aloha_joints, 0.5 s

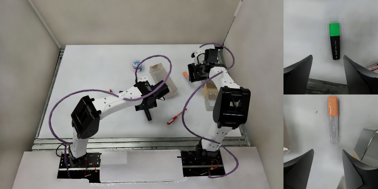R joints -6 103 76 -28 -13 -17, 435 -323 100, 58 17 -80, 27 -96 -1, 53. L joints -60 114 97 -62 -28 -68, 256 -24 104, 49 10 -86, 20 -98 0, 56. Camera -158 -5 929, 50 -1 -86, -2 -100 0
[-1.051, 1.987, 1.695, -1.077, -0.483, -1.186, 0.68, -0.111, 1.795, 1.327, -0.496, -0.235, -0.300, 0.65]

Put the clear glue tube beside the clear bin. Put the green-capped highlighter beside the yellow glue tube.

[-1.085, 2.125, 1.902, -1.246, -0.471, -1.335, 0.69, -0.114, 1.904, 1.487, -0.592, -0.235, -0.334, 0.65]
